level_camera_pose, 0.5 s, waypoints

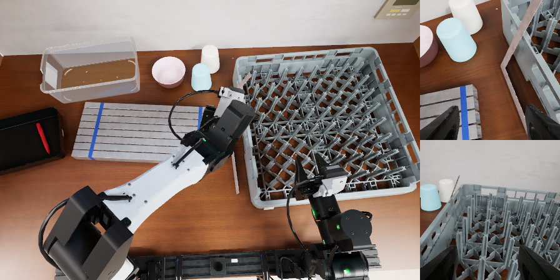R 246 604 184, -15 10 98, 99 -6 16, 48. L 33 622 329, 5 62 79, 97 16 -19, 52. Camera 795, 0 93 37, 100 0 0
R561651296485510598599494516048 L508655332505562579597516481052

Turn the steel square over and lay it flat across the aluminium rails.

L530657352478543588593537505052
